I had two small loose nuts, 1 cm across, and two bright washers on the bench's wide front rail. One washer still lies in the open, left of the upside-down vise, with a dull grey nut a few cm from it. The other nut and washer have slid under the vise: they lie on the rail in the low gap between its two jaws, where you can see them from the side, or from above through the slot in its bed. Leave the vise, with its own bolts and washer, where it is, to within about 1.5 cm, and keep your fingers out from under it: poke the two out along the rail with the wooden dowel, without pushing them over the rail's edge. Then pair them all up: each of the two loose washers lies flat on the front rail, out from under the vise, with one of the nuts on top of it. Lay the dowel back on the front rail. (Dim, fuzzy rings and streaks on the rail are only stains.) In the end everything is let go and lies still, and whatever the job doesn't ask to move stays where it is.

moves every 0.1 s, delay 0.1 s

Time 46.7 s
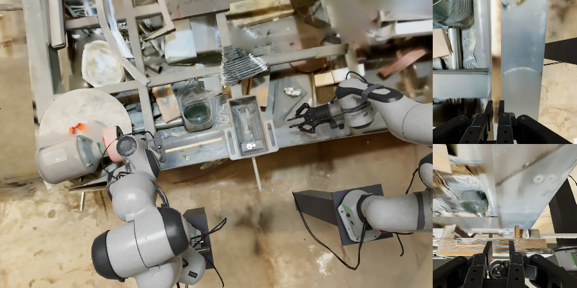C583 R579823311421559484520500402027e651684261 L424835276499600499523499403012e457678214

L506495500
L503497501
hold
hold
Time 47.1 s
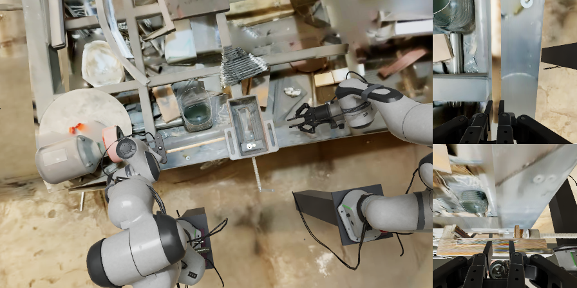C583 R579823311421559484520500402027e651684261 L426834276501600500523500403012e455677211

L498501500
L497501501
L497501501
L497501501
L497501501
L497501501
L497501501
L497501501
L497502500
L498502500
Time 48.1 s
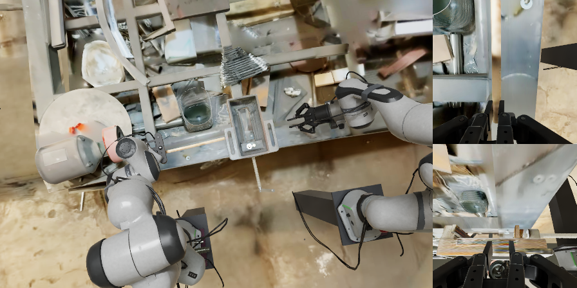C583 R579823311421559484520500402027e651684261 L426833276501600500523500403012e455677211

L498501500
hold
hold
hold
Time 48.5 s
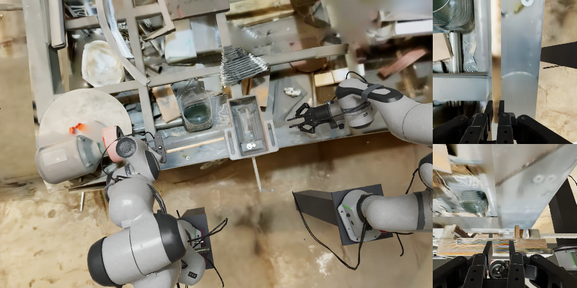C583 R579823311421559484520500402027e651684261 L425834276501600500523499403012e455677211

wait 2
L510499503
L520499505
L529498508
L536497510
L537497509501500500490
